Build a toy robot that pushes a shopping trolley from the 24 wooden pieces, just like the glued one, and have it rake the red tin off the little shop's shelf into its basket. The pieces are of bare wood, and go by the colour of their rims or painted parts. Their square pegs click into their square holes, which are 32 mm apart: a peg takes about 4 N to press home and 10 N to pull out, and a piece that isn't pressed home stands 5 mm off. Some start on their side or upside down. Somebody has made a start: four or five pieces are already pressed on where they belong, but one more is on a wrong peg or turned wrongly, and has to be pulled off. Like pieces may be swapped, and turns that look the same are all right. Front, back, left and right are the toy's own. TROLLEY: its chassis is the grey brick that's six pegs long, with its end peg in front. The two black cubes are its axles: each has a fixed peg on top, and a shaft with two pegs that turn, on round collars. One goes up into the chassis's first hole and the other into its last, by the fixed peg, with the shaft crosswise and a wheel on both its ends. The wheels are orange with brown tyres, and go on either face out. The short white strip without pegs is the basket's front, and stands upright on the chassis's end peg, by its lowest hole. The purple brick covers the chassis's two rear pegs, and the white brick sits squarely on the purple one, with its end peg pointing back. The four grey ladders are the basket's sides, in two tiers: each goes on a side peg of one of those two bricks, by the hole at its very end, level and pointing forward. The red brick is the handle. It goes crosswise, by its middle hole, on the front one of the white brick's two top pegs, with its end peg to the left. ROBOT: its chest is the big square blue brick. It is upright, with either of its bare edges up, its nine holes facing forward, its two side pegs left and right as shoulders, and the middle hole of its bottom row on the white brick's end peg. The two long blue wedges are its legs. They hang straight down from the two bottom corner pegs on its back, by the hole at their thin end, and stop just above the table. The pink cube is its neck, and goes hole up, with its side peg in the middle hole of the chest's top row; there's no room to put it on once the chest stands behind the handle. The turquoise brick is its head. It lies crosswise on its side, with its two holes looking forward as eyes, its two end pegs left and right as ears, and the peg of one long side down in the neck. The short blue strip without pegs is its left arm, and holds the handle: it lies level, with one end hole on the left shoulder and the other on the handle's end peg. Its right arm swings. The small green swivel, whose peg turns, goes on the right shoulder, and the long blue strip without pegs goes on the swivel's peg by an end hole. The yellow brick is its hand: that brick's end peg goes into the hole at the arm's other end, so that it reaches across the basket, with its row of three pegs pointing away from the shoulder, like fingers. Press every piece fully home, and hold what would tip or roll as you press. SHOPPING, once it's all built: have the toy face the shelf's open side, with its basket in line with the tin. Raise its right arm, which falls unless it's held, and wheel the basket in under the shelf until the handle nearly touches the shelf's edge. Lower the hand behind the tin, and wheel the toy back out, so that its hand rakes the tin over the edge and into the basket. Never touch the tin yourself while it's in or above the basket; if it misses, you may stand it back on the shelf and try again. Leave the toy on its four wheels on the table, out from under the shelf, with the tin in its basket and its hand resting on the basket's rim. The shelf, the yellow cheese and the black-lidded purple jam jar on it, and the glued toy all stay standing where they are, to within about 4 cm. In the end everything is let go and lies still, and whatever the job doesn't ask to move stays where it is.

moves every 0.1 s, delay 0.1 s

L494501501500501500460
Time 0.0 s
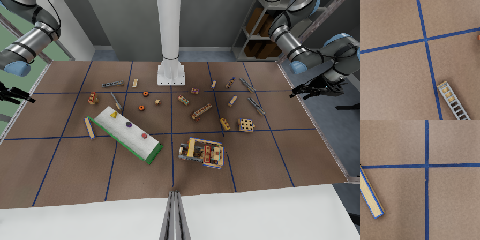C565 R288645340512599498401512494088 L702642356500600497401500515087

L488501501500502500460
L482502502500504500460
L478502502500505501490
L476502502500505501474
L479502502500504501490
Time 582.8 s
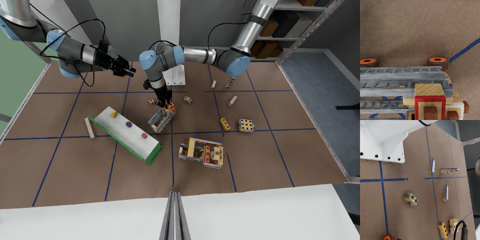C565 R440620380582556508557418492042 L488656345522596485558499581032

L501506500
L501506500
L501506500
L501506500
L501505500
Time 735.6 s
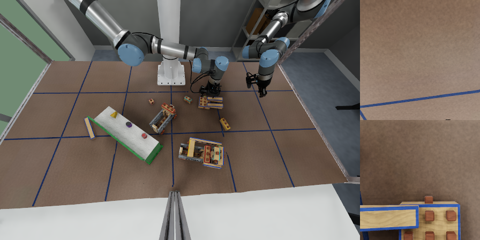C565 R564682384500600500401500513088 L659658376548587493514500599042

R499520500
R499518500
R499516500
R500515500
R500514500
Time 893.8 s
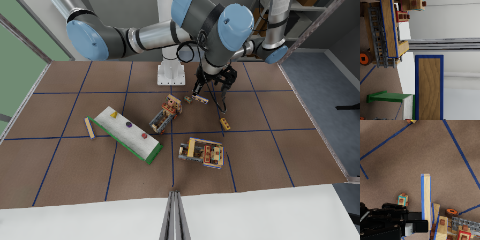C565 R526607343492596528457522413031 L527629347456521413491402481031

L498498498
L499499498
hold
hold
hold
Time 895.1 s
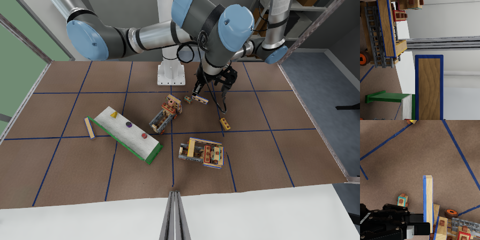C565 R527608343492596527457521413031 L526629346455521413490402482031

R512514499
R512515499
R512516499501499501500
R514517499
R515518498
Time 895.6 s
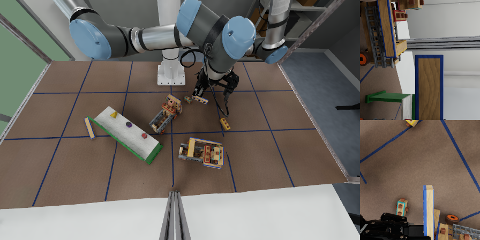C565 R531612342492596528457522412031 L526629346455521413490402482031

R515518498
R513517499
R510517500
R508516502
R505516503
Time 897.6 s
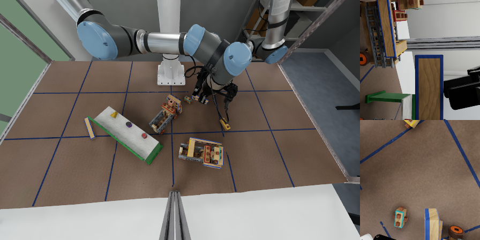C565 R536624343491596528457522412031 L526629346455521413490402482031

R499506502
R499506503
R499507503
R499507503
R499507503
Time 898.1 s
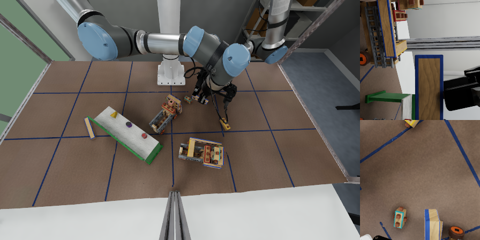C565 R535626343491596528457522412031 L526629346455521413490402482031

R499506502
R499505502
R499504502
R499504502501500500469
R499503502501500500469
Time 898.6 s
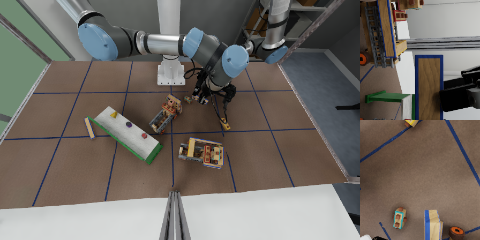C565 R535627343491596528457522412031 L526629346455521413490402482031

R500503501501500500469
R500502501
R500501501500499500476
R500501501500500500485
R499501501500500500485
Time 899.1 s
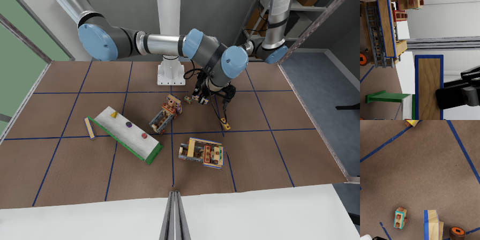C565 R535627343492595528457522412016 L526629346455521413490402482031

R499501500500500500485
R500501500
R500501500
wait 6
L499500500500500500514
L499500500500500500510
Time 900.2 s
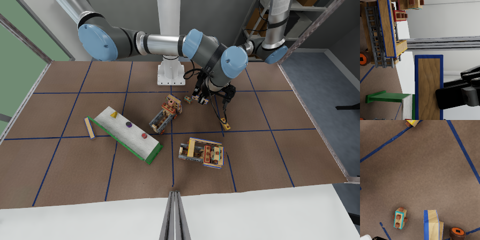C565 R535627343492596528458522412016 L526629346455521413490402482031

L500500500500500500510
L500500500500500500510
L500500500500500500507
hold
hold
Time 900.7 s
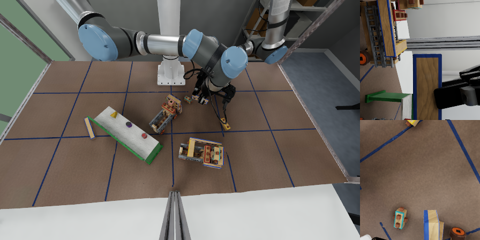C565 R535628344491595529457522412016 L526629346455521413490402482041

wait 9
L502498506
L505497511
L507496515
L509495519501500501500
L509495521501499502500
L510495522502499503500
L510495522503498503500
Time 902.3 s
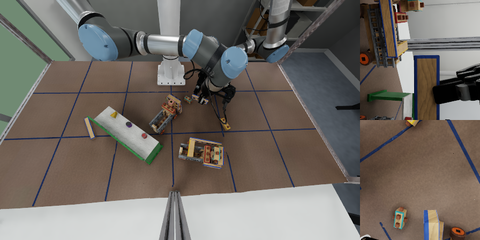C565 R535627344491595529457522412016 L529628351455521413491402481041

L509495519503499503500
R496504501500506501490 L507496520507496506500
R493509502500513502490 L505498520511494509500
R491511502500514502490 L503498518512493510500
R489515502500520503490 L501500518515491513500
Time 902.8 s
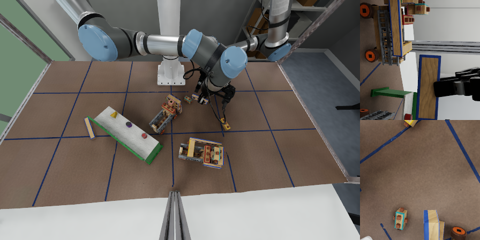C565 R535628344492595529452522415016 L531626357457524413497403474041

R488516502500523503490 L499501518517490515500
R488517502499527504490 L496502518520489517500
R488517502499529504490 L494503518521488519500
R488517502499531504490 L492504518522487520540
R489517502499531504490 L490505517523487520540
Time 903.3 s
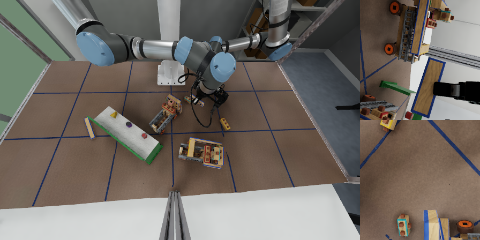C565 R531632344496595529431519430016 L531627362462534414517411457041

R489516502500532504490 L489506517523487520540
R489516502500532504490 L488506517524487520540
R490515502500532505490 L486506517524487520531
R490515501500532505490 L485506517524486520516
R490514501499532505490 L484507517524486520506
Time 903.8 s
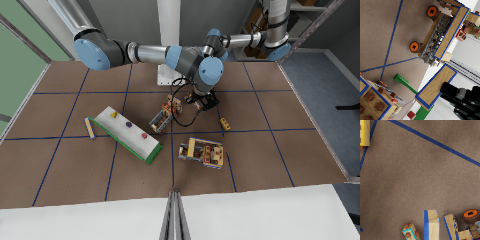C565 R529637345502596529411515457016 L527628366465547419541430442081

R490514502499532505490 L484507517524486520506
R490514502499532504490 L483508517524486520500
R490515502499532504490 L483508516523487521500
R490515503499531504490 L483507516523487520500
R490515504500531504490 L482507517523487520500
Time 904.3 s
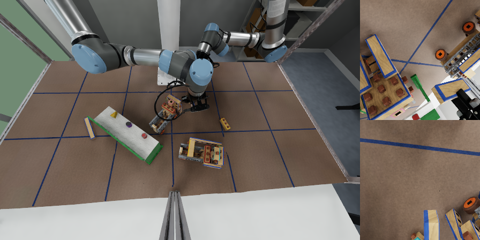C565 R526640345507596526401510488016 L522631371465559427562456435087

R492512503500524504490 L486505513518490516500
R493512503500522503490 L486505514517490515500
R493512503500521503490 L487505513516491514500
R494511503500519503490 L487505513515492513500
R494511503500518503490 L488505513514492512500
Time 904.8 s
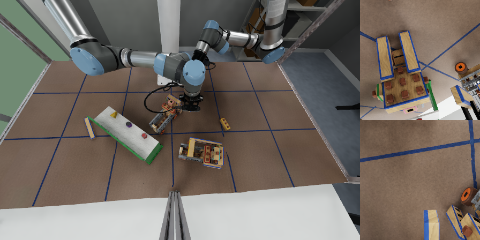C565 R523643345510597524401507514016 L518633375462566435575480436087

R494510503500517503490 L488505513513493510500
R495510503500515502490 L489504513511494509500
R495509503500514502490 L490504512510494508500
R495508503500512502490 L491503511509495508500
R495509503500513502490 L493502509507497506500
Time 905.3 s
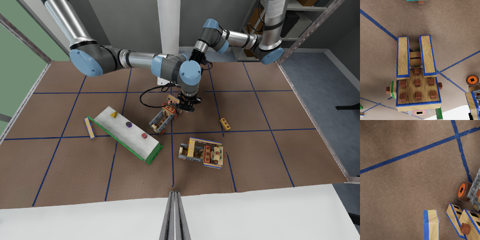C565 R522645345511597522405504530016 L515634379460569440580495441087

R495509503500513502490 L495502507505498504500
R495509503500512502490 L497501505503499502500
R495509503500512502490 L498500503
R495509503500511502490 L498500502
R496508503500509501490 L499500502
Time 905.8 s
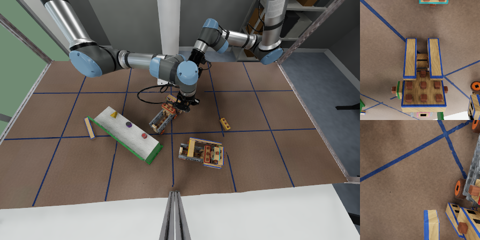C565 R520647346512597520410502543016 L514634380459570442581500442087

R496507503500508501490 L499500502
R497507502500506501490
R497507502500506501490
R497506502500505501490
R497506503500505501490
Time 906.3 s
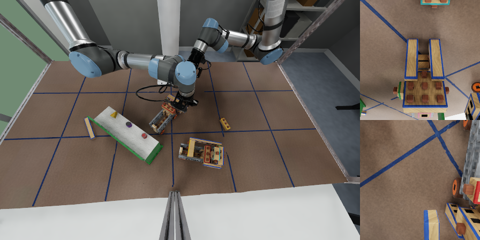C565 R519649346513597519413502549016 L514634381459571442581500442087

R497506503500504501490
R497506503500504501490
R497506503500504501490
R497506503500504500490
R497506503500504500490
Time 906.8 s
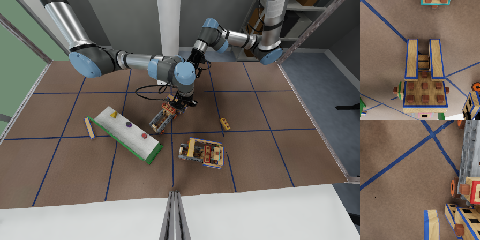C565 R519650346513598518415501553016 L514634381459571442581500442087

R497506502500504500490
R497506502500505501490
R497506502500504501490
R498505502500503501490
R499504503
